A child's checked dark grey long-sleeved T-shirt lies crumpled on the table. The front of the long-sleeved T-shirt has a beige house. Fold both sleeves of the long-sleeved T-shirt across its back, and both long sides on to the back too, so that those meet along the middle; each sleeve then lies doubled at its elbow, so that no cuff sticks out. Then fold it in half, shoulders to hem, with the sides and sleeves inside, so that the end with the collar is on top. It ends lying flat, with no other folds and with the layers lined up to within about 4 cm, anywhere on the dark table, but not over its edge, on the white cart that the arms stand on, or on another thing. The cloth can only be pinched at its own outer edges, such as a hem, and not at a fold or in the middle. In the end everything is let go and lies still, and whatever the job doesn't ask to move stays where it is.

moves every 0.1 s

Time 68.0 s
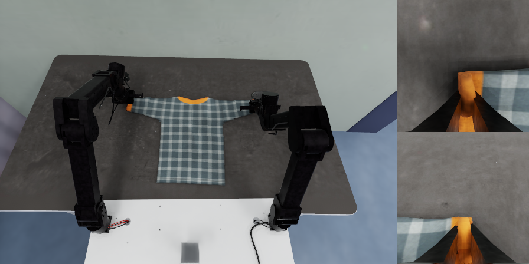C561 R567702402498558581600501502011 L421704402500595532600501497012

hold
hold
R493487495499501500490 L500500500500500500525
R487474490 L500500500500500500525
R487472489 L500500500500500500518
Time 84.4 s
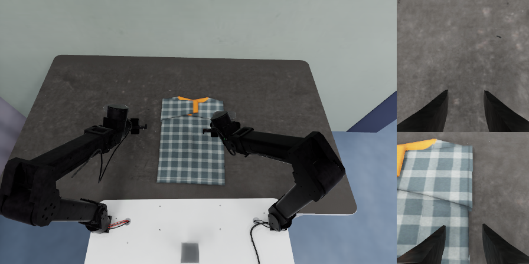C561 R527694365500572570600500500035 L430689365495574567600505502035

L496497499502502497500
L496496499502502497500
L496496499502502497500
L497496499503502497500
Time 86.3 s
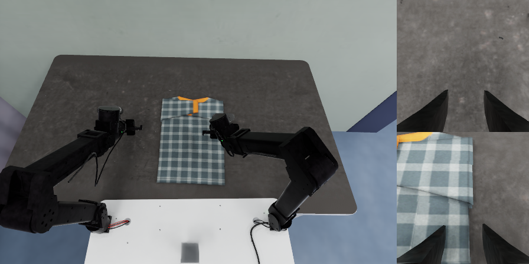C561 R527699366501572570600500499035 L428688364500572569600500500035

R500510506
R499508505
R499507505
R499506505
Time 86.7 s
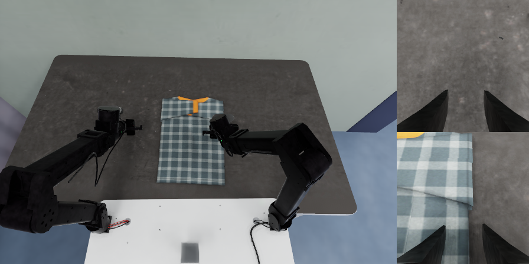C561 R527702368502572570600499498035 L428688364500572569600500500035

R499506505
R498506505
R498504504
R498501502500499501464
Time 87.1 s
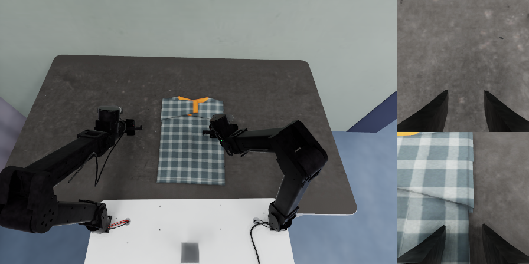C561 R527705369502572570600499498028 L428688364500572569600500500035

R498500501500499501464
R499500501500499501479
R499500500500499501489
R499501500500499501489
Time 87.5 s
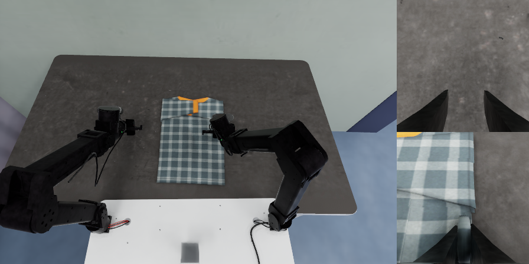C561 R527704369501572570600500499012 L428688364500572569600500500035

R499501500500499500489
hold
hold
hold
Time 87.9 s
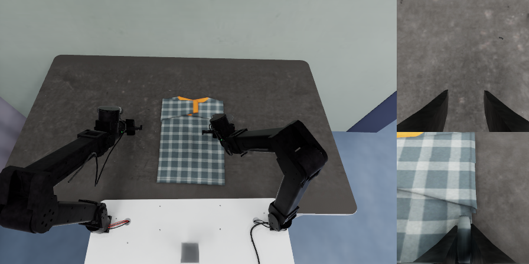C561 R527704369500572570600500499012 L428688364500572569600500500035

hold
R496486500500500497490 L487498493
R492471500500500494490 L474495487
R494470500500501494490 L475497486
R491476499499501490490 L476498485
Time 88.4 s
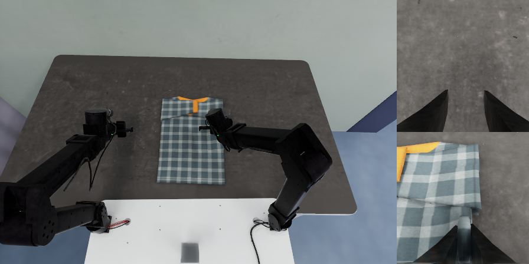C561 R524696370504571570600494500012 L419686360499571570600500501035

R486480498499501485490 L472498483
R486482498500501486490 L476498485
R483486498499502484490 L490501491498503500500
R476487499499502481490 L500502496499503499500
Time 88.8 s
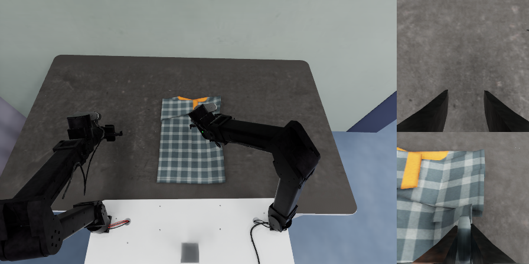C561 R515689371516569570597476501012 L412684356500572570600500500035

R483491498500502486490 L502502498
R489497497500502485490 L501501499
R488499500500502481490
R485500499500501478490
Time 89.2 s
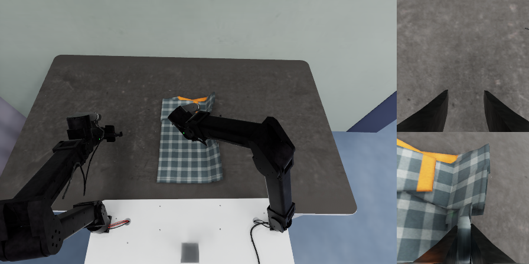C561 R507688370530565570590457501012 L412685355501572570600499500035

R488500498500501478490
R490502499500502478490
R489505499500502478490
R495503497500501485525
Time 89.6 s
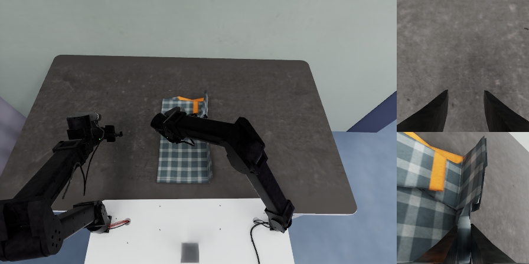C561 R501691370546556569577436501014 L412685355501572570600499499035

R502499497501501492525
R503495500502501497519
R502496501
R502498500
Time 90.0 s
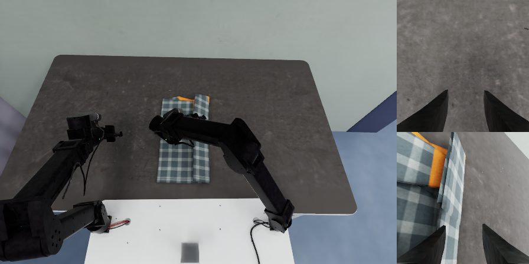C561 R501691370548554569575433501035 L412685355501572570600499499035

R502498500
R501498500
R493491490
R485484479
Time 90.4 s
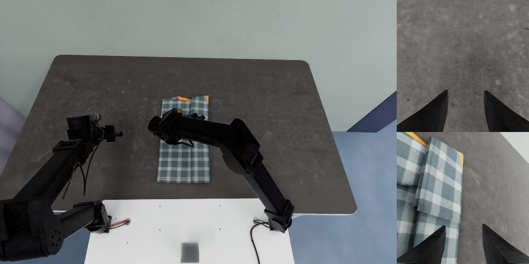C561 R500688368549553570574433499035 L412685355501572570600499499035

R481480472
R505489481496504505500 L514503502
R530498491492508510500 L529506505
R526501499493508509500 L521505504
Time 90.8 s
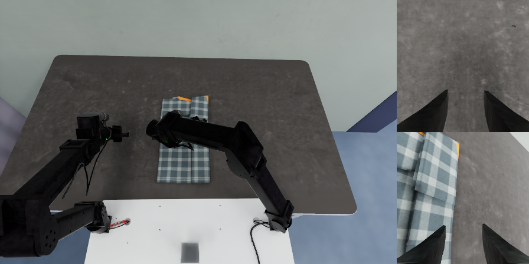C561 R503684362549559564578437499035 L419686356503572569600499496035

R523502500494506511500 L518503505500497500500
R527505495492505513500 L524505506500497501500
R522502498494504511500 L520503506
R524501501496504512500 L518501507502497500500
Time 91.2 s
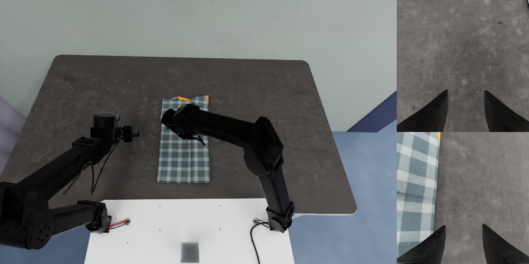C561 R513685362545569556585447496035 L427689357502573568600500497035

R528504497495503514500 L523501508502497500500
R524502499496502514500 L522501507
R525501501498501514500 L520501507502498500500
R527503498499500515500 L522502507
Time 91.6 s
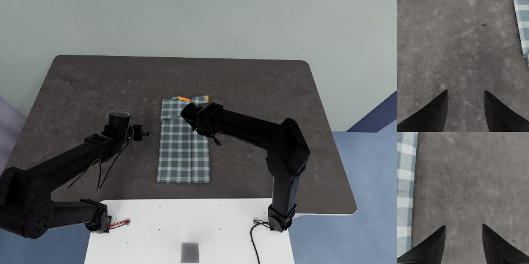C561 R525686361536578551592461494035 L436690359502573568600500497035

R526501500500500514500 L522502507
R527501502502498514500 L521502507502497500500
R529502501503497515500 L523503507502497500500
R528500502504497514500 L523502507
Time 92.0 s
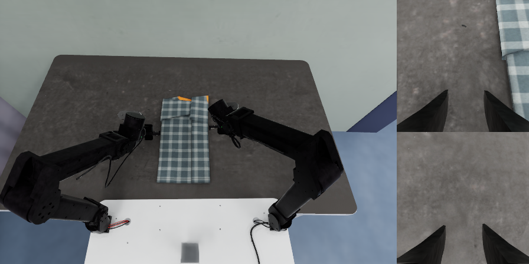C561 R539687361523582552597477492035 L446692361501573568600501497035

R527498503507495513500 L522502507
R527499502509494512500 L522502506
R525498504509494511500 L520503506
R513497505507495508500 L513501505
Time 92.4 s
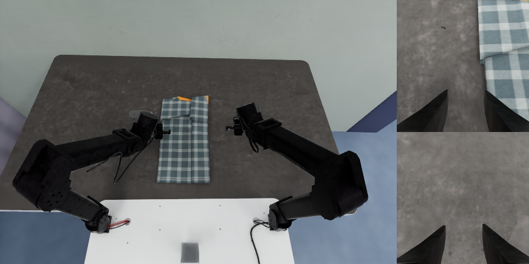C561 R551688361511580559599491493035 L454694363501573569600500498035

R509496504507495505500 L510501504
R510496503507495504500 L511501504
R511496503507496504500 L510501504
R507496504507496504500 L508500503
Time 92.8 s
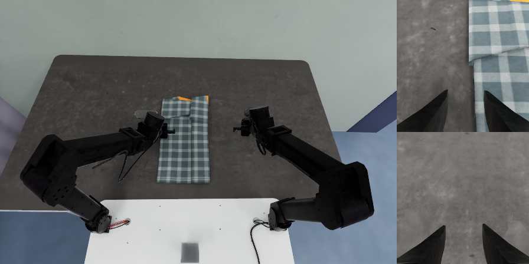C561 R556688361507577564600496495035 L458694364501573569600500498035

R505496503506496503500 L506500503
R504495503505496503500 L505501503
R503495503505496503500 L504501502
R503496503505496503500 L504501502
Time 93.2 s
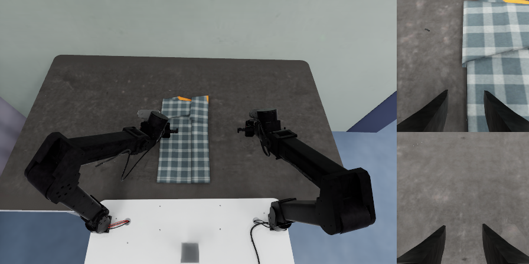C561 R559688361504574567600498497035 L460695365501572569600500498035

R503496503505496502500 L505501502
R502495503504497502500 L503501501
R499495503503497502500
R497496502503497501500
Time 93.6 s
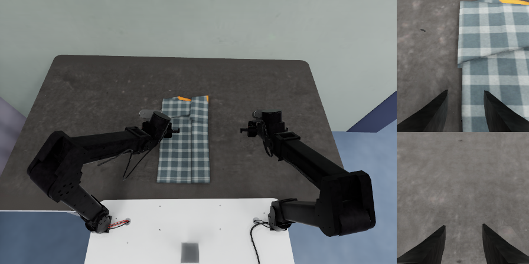C561 R561688362502573568600500497035 L462695365501572569600500498035

R496496502503497501500
R496496502503498501500
R496495502502498501500
R497496502502498501500
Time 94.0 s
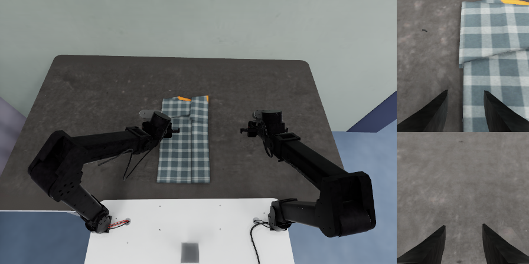C561 R561688362502572569600500498035 L461695365500572569600501499035

R497497502
R498497502
hold
hold
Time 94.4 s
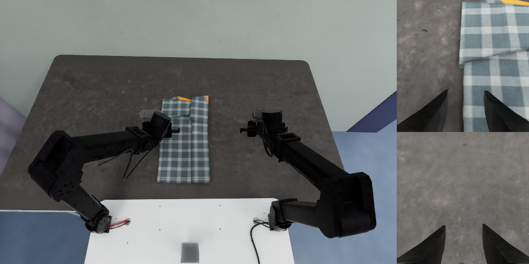C561 R560687362500572570600500499035 L461695365500572569600501500035

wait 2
L501509506
L501515510
L501515511
L503510510
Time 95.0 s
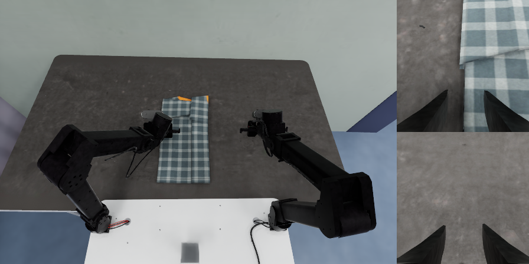C561 R560687362500572570600500499035 L461700368498572569600502501035

L503508509
L502507507
L502506506
L502505506
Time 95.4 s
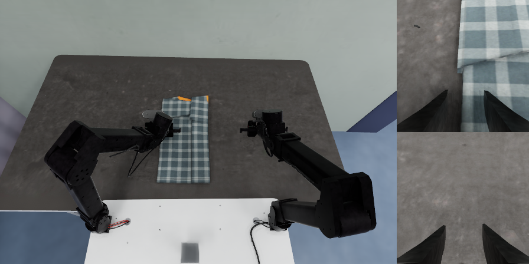C561 R560687362500571570600500499035 L462703370499572569600502500035

L501505506
L501506505
L501504504
L502501503500501499465
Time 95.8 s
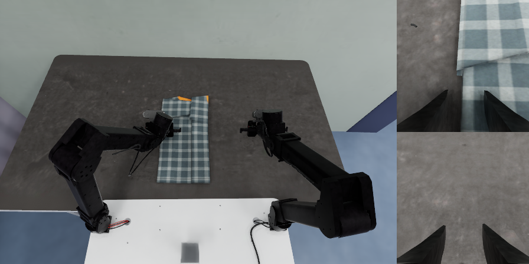C561 R560687362500571570600500499035 L462705371499572569600501500028

L501499502500501499465
L501500501500501499480
L500501500500501499489
L501501500500501499489
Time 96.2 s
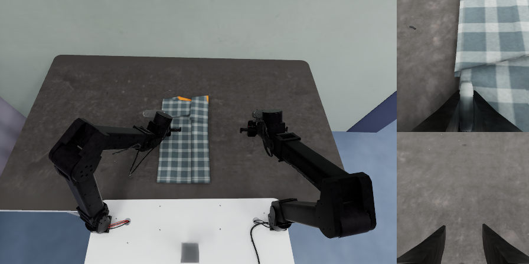C561 R560687362500571570600500499035 L462705372500572569600500500012

L500501500500501500489
hold
hold
hold
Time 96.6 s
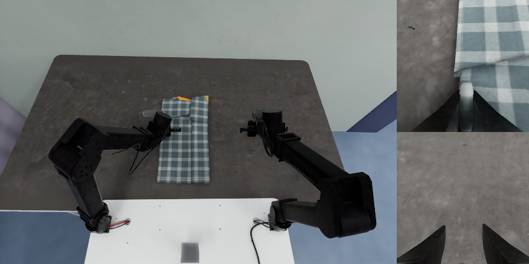C561 R560687362500571570600500499035 L462705372500572569600500499012

hold
R498490496499493501500 L505482500500500504490
R497480493499485501500 L511464499500500508490
R496475491500480502500 L519458499501500515490
R495477488500479502500 L522467497500499520490
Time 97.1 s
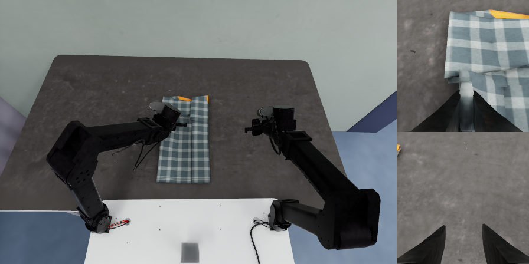C561 R561679360487571570599502516035 L468693373493571570599512498012

R494477488501479501500 L526480495499499523490
R494477489502480501500 L527487495499498523490
R495486492501486501500 L516494495500498516490
R494486492503486502500 L510498496501498516490
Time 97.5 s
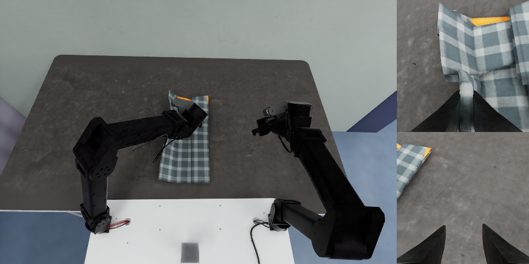C561 R560671357472568568593503536035 L479688372477568570593535497012

R495481490505484502500 L512499499501498519490
R494474490508481502500 L515501498501499523490
R493474490509481502500 L512502497501499524490
R494486492506487502500 L509504497502499524490
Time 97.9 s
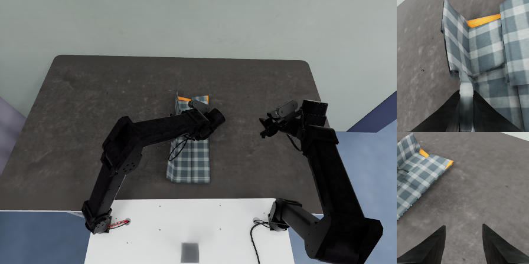C561 R559662355457560567584501554035 L485690373460559570581559497012

R495495495502494501500 L508504497502499524490
R497501498 L503501498502499515525
R498501499 L498498498501499507525
R498501499 L498495501502499502518
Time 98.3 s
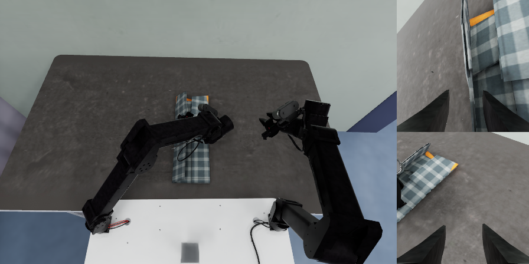C561 R559661354455560566583500556035 L487691372451552570571571497034

R498500499 L498496501
L498498500
L498498500
hold
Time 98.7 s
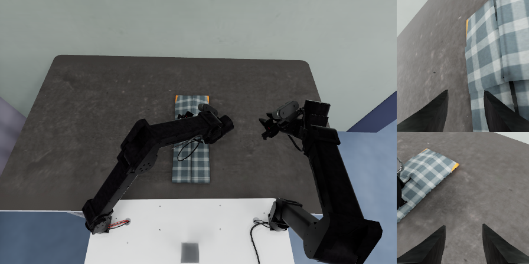C561 R558661354455560566583501556035 L487690372450551570570571498035

L507492489
L514485478
L519480470
L508490486492501502500
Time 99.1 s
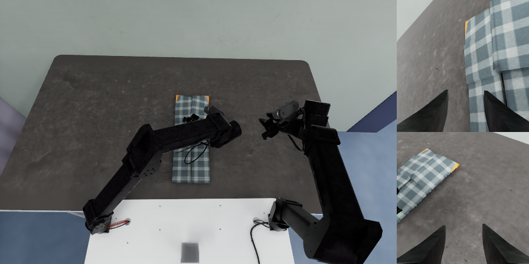C561 R558661354454560566583501556035 L493685366451551571570571497035

L495500504484502504500
L489506514479504504500
L491507514477506504500
L495507512477509502500
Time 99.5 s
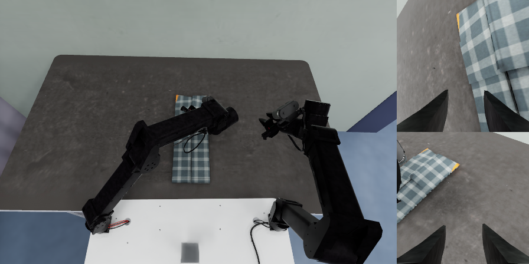C561 R558661354454560566583501556035 L490685371452565559568570479035

L495507512478510501500
L495507513479512500500
L495507513480513499500
L496507513481515498500
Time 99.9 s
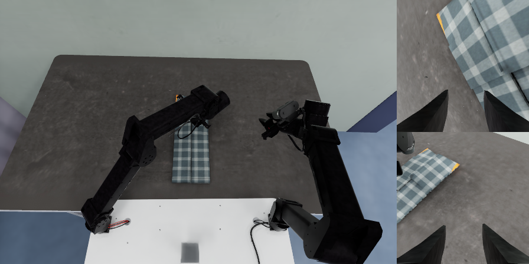C561 R558661354454560566583501556035 L487687376459579547565561454035

L497507514482516496500
L498506515484517495500
L499506515485518494500
L499506515487520493500
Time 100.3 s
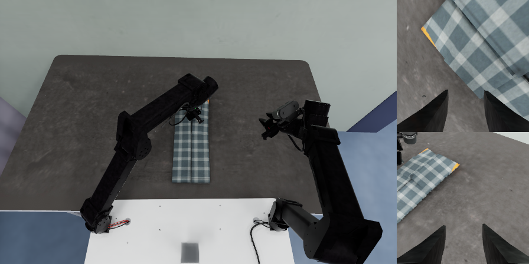C561 R558661354454560566583501556035 L484689382472589537557546432035

L500506515489521492500
L500504515491521492500
L501501515493522491500
L501501515495522491500
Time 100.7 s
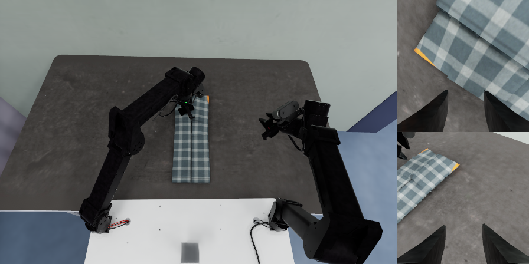C561 R558661354454560566583501556035 L481691388488594531543533416035

L501501515496522490500
L502500515498523490500
L502500515499523489500
L502499515501523489500
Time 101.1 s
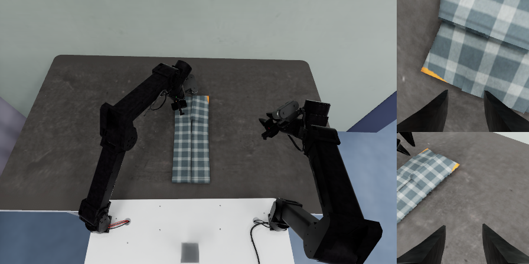C561 R558661354454560566583501556035 L479693394506596529524527407035

L502499515503523490500
L503498515505523490500
L504498515506523490500
L505496509504516492500
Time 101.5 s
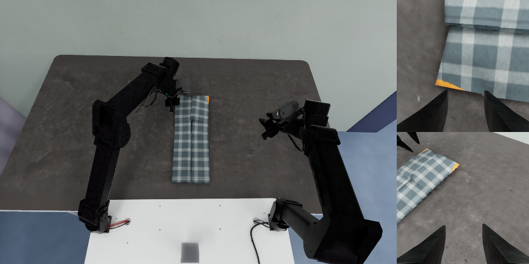C561 R558661354454560566583501556035 L477694400522593530504530405035

L505496507505514493500
L506497506505515493500
L504497508506514493500
L504496506504510495500
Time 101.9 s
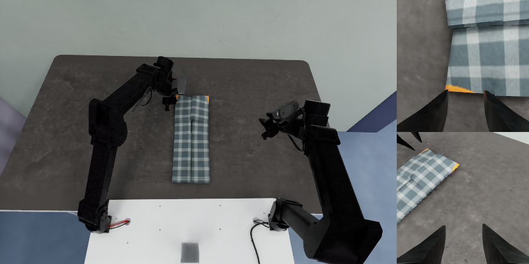C561 R558661354454560566583501556035 L476695403530590531493535407035

L504496505504509495500
L506496505505511494500
L504498506505512494500
L503497506505512494500
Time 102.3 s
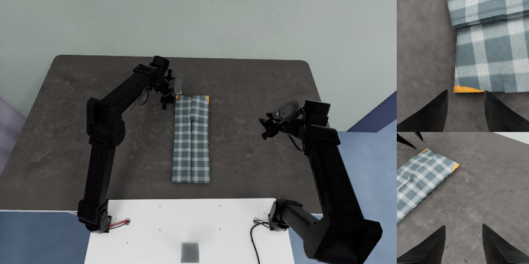C561 R558661354454560566583501556035 L476695405536588533485540409035

L504497503504508495500
L506498499502505496500
L507497498500504497500
L507494499501503497500
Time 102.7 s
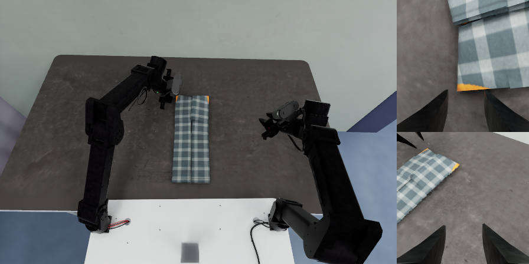C561 R558661354454560566583501556035 L475695406539586533482543411035

L506495498500503497500
L506497497500503497500
L505497498
L503498500
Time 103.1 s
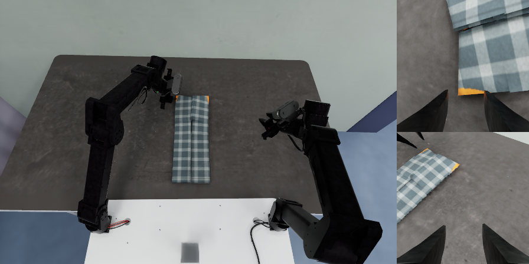C561 R558661354454560566583501556035 L476694406541585532481543412035

L502498500
L501498500
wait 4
L503506506500500500496
L505511510
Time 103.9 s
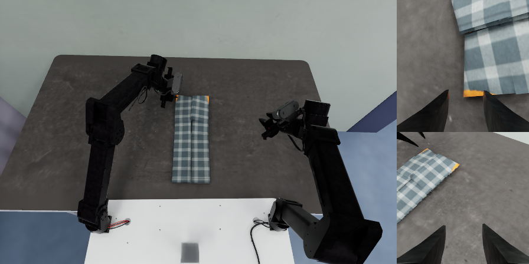C561 R558661354454560566583501556035 L477694408542584534481545413033

L505517509
L504518506
L503514504
L503512501
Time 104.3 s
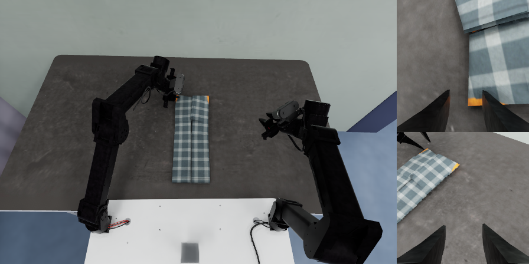C561 R558661354454560566583501556035 L479698410542584533481544412032

L503512501
L503512502
L502512502
L502512502
